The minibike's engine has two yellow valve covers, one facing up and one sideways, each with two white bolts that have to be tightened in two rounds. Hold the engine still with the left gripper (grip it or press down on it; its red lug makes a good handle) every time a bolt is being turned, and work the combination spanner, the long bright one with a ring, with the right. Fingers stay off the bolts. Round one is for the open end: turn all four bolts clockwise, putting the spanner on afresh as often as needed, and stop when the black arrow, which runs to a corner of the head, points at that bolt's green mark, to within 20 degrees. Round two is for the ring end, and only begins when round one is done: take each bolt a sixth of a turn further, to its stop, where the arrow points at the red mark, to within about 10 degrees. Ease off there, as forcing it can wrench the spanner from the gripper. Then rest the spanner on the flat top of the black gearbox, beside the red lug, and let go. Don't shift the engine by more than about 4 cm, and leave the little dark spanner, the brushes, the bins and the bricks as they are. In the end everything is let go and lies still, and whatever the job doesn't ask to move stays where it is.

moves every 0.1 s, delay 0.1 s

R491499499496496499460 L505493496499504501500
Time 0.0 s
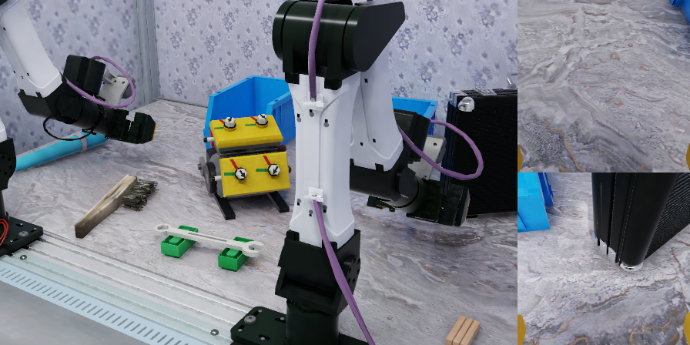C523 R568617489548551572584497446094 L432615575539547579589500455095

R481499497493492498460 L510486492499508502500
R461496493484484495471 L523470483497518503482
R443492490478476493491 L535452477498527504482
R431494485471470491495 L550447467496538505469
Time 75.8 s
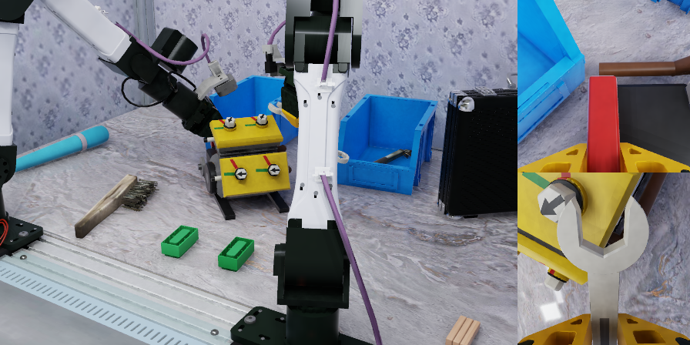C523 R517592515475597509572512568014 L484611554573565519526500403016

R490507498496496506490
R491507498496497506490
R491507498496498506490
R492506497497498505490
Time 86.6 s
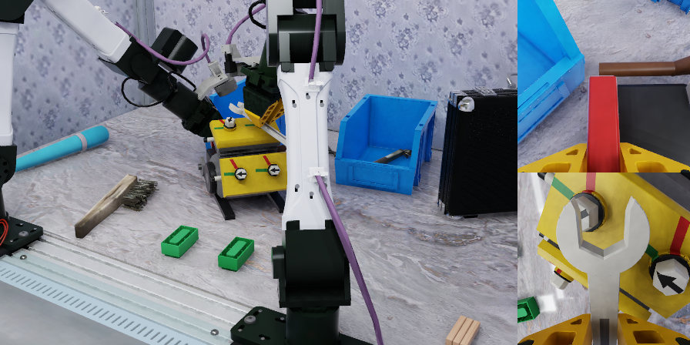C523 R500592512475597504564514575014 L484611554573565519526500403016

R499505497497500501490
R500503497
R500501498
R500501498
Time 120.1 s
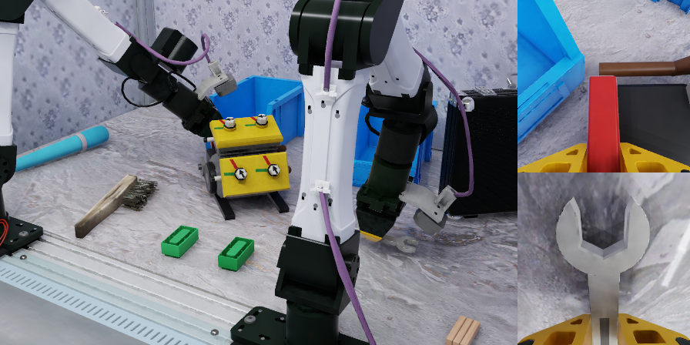C523 R545627476488598514458508410014 L484611554573565519526500403016

R501513485490503501533
R500512484490503501526
R500511485491503501500
R500507488493502500500
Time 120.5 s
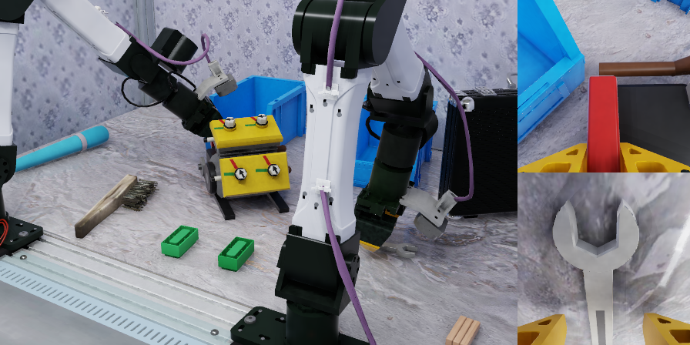C523 R545629475488599511457505410045 L484611554573565519526500403016

R498504490494501501500
R497498491496501501500
R496493493497500501500
R497483496
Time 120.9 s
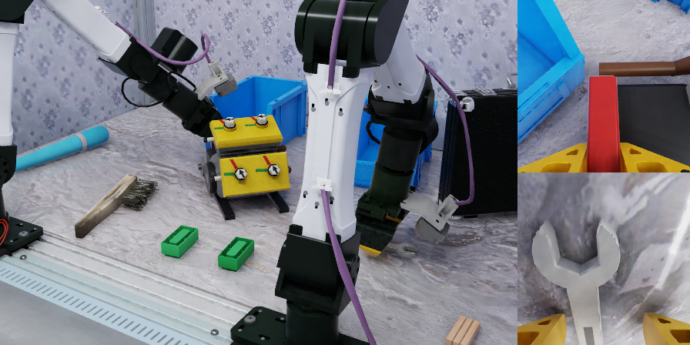C523 R545630473488599507456501410045 L484611554573565519526500403016

R499473499
R498466503502492499500
R498461507505483498500
R494466509507463496500
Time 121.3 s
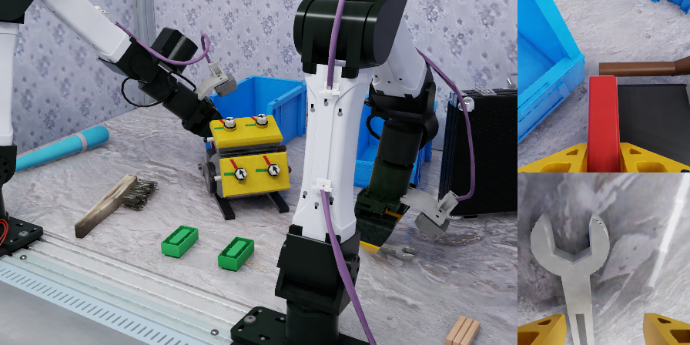C523 R545626472487599503457497410046 L484611554573565519526500403016

R490474508508445495500
R487481509508430494500
R485484511509420493500
R487484514511414493500
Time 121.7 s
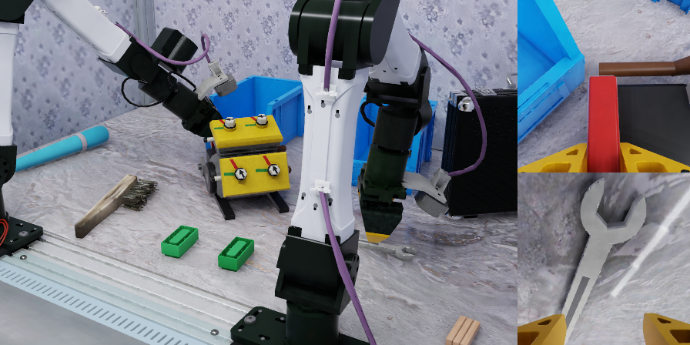C523 R543623472488599500501501400046 L484611554573565519526500403016

R488484515511411494500
R489484515511410494500
R489484516511409495500
R488485516510409495500
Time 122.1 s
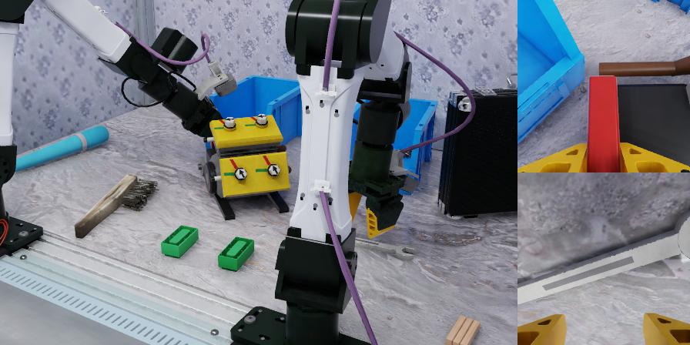C523 R539622474491600497573505432046 L484611554573565519526500403016

R488484516509409496500
R488485517509409496500
R488485517508409497500
R488486516507411497500
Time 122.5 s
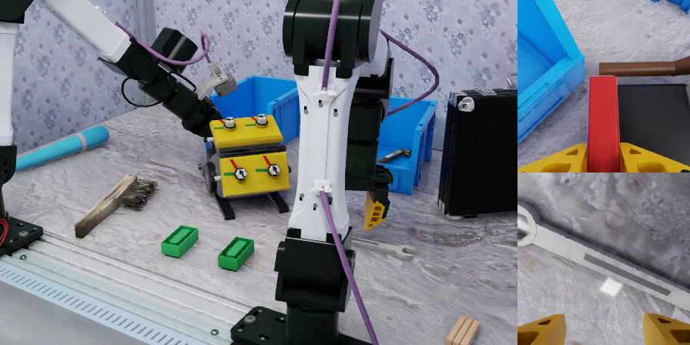C523 R534621476495600495598506520046 L484611554573565519526500403016

R487486516506413498500
R489487515505428498500
R491487514505443499500
R494488512505463500500
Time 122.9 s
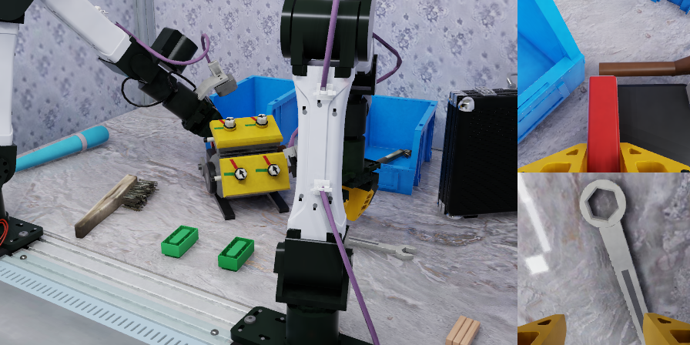C523 R532621478499600495566505575046 L484611554573565519526500403016

R495489511504477500500
R495489511504486500500
R494489511505490501500
R494490510504492501500
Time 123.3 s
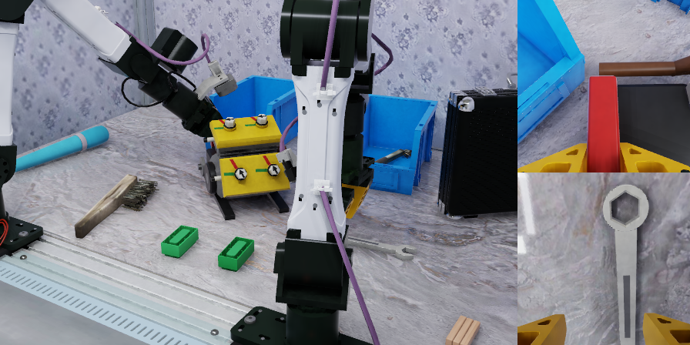C523 R532620478500600495550504587046 L484611554573565519526500403016

R494490510504494501500
R495491508504495501500
R497493505503497501500
R497495502
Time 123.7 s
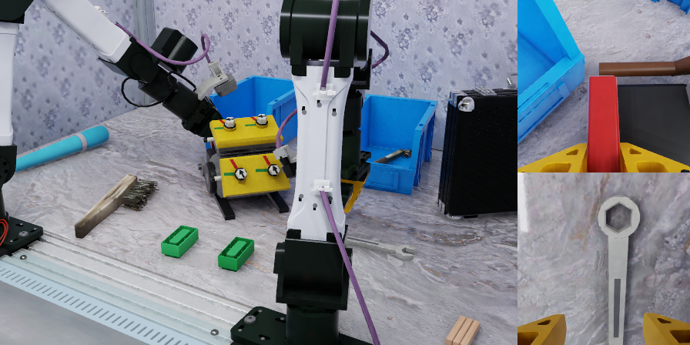C523 R531619480501600497545503589046 L484611554573565519526500403016

R498496502
R498496502
R498497502
R498499501
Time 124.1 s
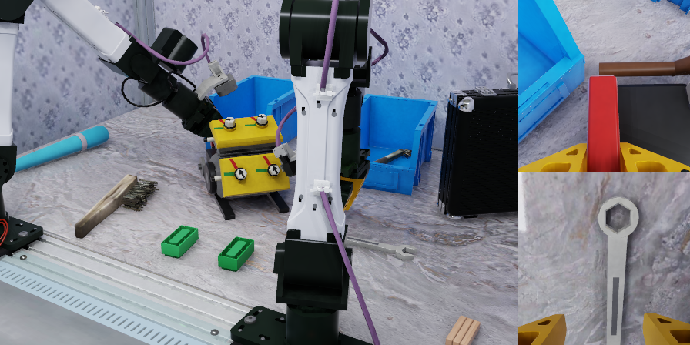C523 R531618480501600498544502590046 L484611554573565519526500403016

hold
hold
hold
hold
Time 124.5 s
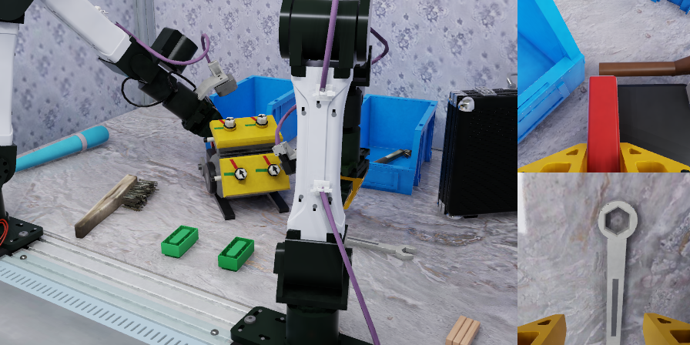C523 R531618480500600498544502590046 L484611554573565519526500403016

hold
R499505503
R497511505501501501500
R496519509502502502500
R495527512502503502500
R497532510501503502500
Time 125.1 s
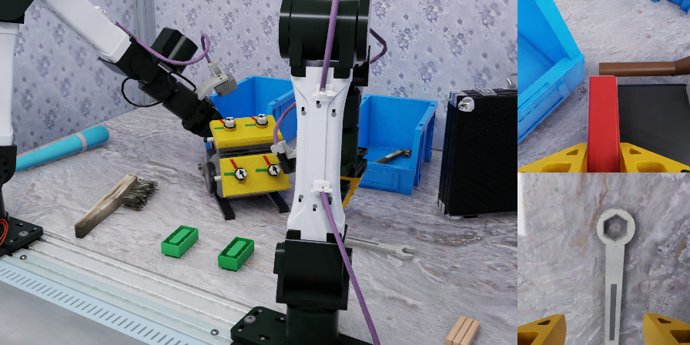C523 R530618482499600500543500590046 L484611554573565519526500403016

R497535505
R499533501
R499530501
R499528501
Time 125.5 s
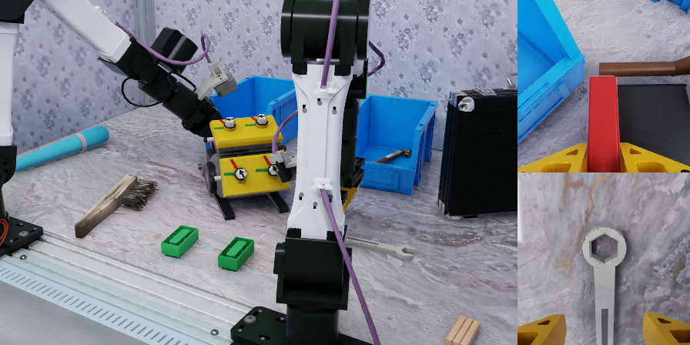C523 R529623484498600501544500590046 L484611554573565519526500403016

R499526500
R500522499
R500519498
R500518497
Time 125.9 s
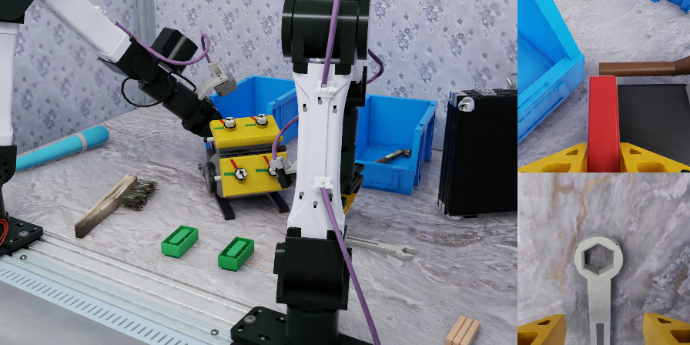C523 R529626485498600502544499590046 L484611554573565519526500403016

R500518496
R499518495
R499515495
R500508498
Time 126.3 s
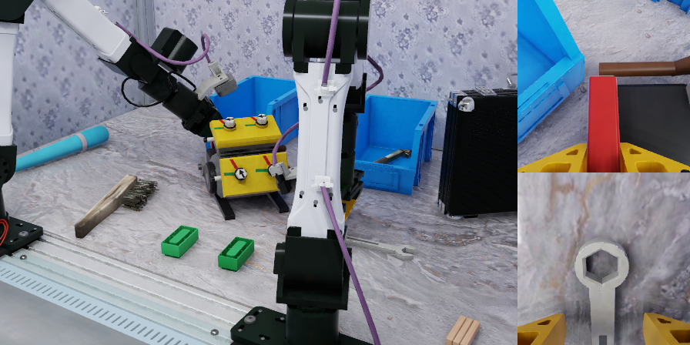C523 R529629484497600500545501589046 L484611554573565519526500403016

R501502501
hold
hold
R501500501501500499483
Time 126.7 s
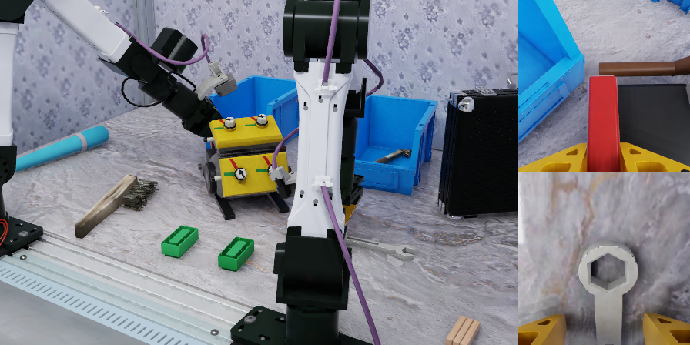C523 R528630483497600499545502589046 L484611554573565519526500403016

R501500501501500499483
R500500500500500500477
R500500499499500500486
R500500499499499500492
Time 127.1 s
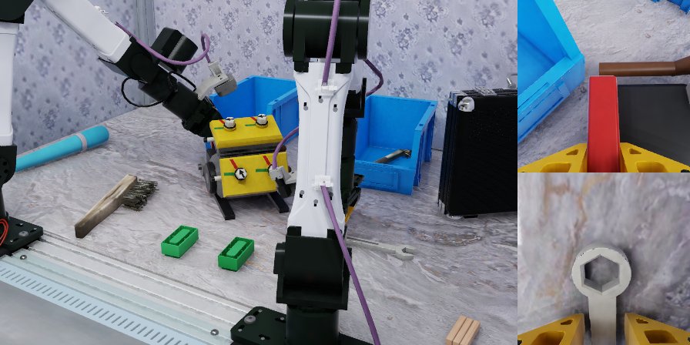C523 R529630484498600501546500589020 L484611554573565519526500403016

hold
hold
hold
R500500499499499500484
R500500499499500500484
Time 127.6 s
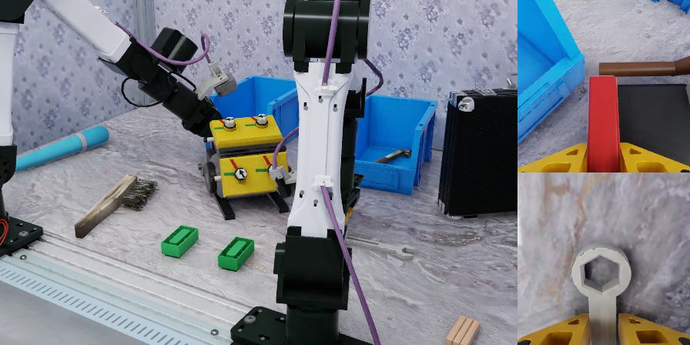C523 R529630484498600501546500589015 L484611554573565519526500403016

R500500499499500500487
R500500499500500500487
R500500499500500500487
R500494499
R500488499
R500473500500499499490
R499459501501497498490
R497440510504493495490
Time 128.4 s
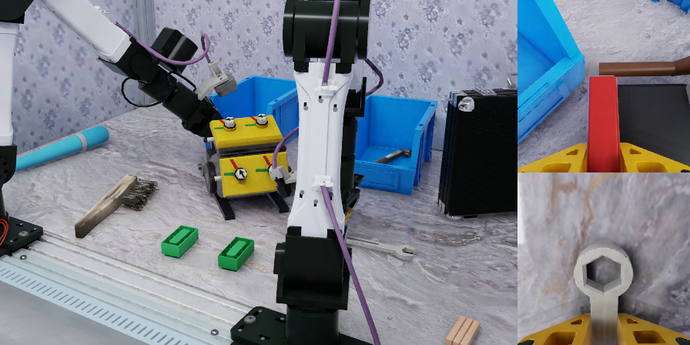C523 R528629483497600499545503589014 L484611554573565519526500403016

R496426516508489493490
R493417521511485489490
R493415521511483487490
R489420522510481484490
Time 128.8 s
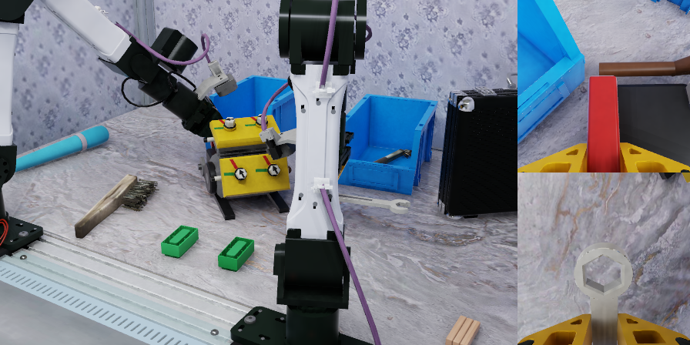C523 R525612491500600506535494593014 L484611554573565519526500403016

R488423524510480483490
R484431530511479481490
R482438535511479480490
R479452541510480479490
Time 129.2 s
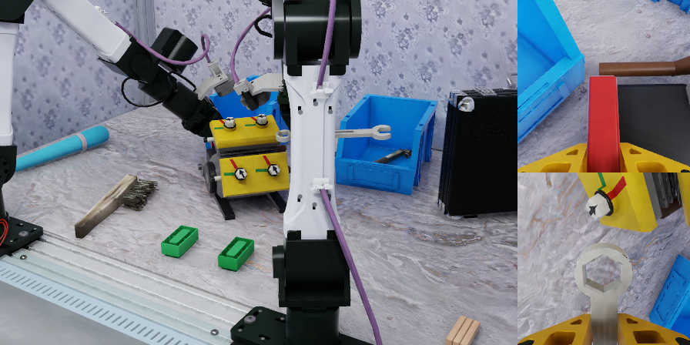C523 R517590502510597520512479597014 L484611554573565519526500403016

R478462545509480479490
R484474541508484481490
R489481536508488484490
R499487524507494488490
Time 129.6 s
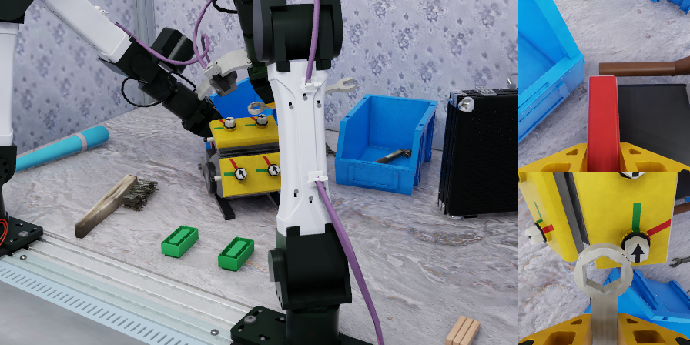C523 R506583516518594530487473595014 L484611554573565519526500403016

R505490516507497491490
R508487511507500493490
R508484509508500494490
R507485509507501495490
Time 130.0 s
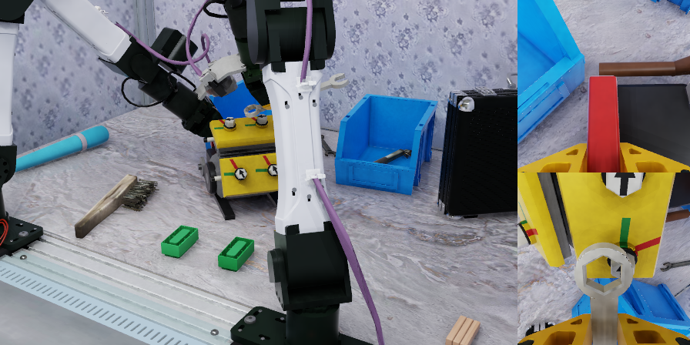C523 R505585518522593530480475595014 L484611554573565519526500403016

R506485509507501496490
R506485509507501496490
R506485509507501496490
R504485508507501497490
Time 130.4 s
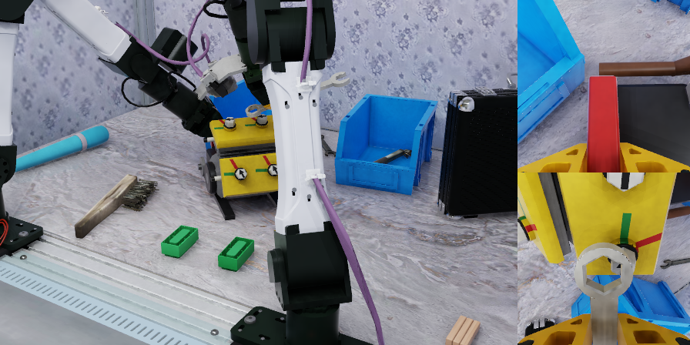C523 R505584518524592530480475595014 L484611554573565519526500403016

R503486508507500498490
R501489507506500499490
R500491504504500500490
R499492502503500501490
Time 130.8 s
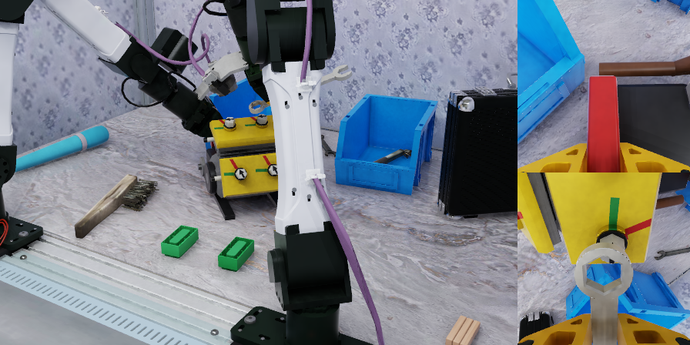C523 R507583520527591533480472594014 L484611554573565519526500403016

R499494500
R499496499
R499497498
R500497498
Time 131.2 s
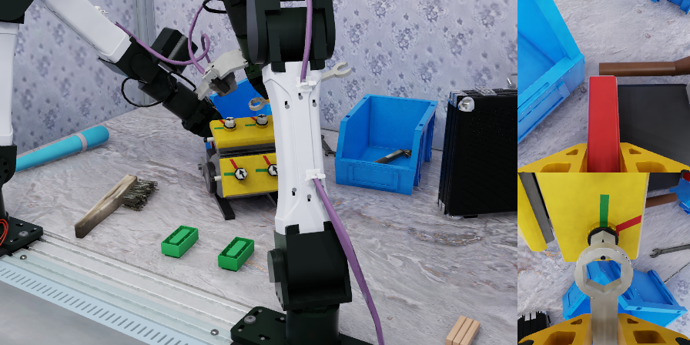C523 R506582521527590535480470593014 L484611554573565519526500403016

R500497498
R500497498
R500498498
hold
R499502499
R499503499
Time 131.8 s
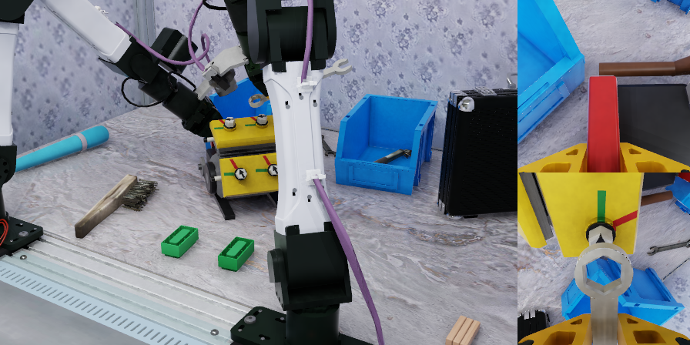C523 R507580521526590536480469593014 L484611554573565519526500403016

R499503499
R499503499
R500506500
R501509501499501501490
R501515503498501502490
R500520504498501503490
R500521505497501503490
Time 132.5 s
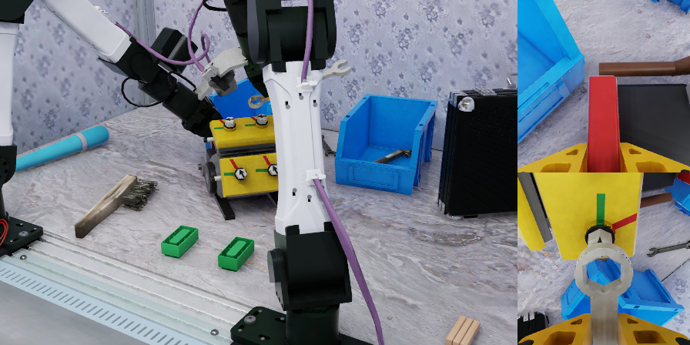C523 R506581521526590536480469593014 L484611554573565519526500403016

R499521505497500502490
R500517505
R501517504
R502517502497501500490
